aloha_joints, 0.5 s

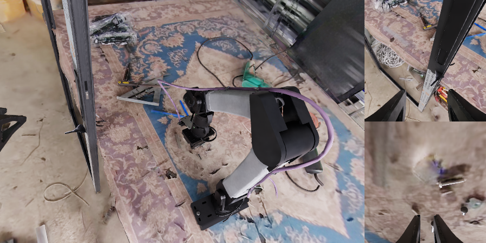R joints -1 98 50 -53 0 -9, 217 -255 30, -20 0 -98, 13 -99 -3, 12. L joints 12 68 67 -49 42 38, 310 198 297, 60 -56 -57, -68 -74 2, 38. Camera 22 23 675, 40 -36 -84, -38 -90 20
[0.202, 1.183, 1.163, -0.859, 0.734, 0.661, 0.43, -0.017, 1.715, 0.864, -0.920, 0.004, -0.153, 0.13]

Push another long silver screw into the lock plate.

[0.202, 1.183, 1.163, -0.859, 0.734, 0.661, 0.42, -0.035, 1.746, 0.862, -0.991, 0.046, -0.154, 0.12]
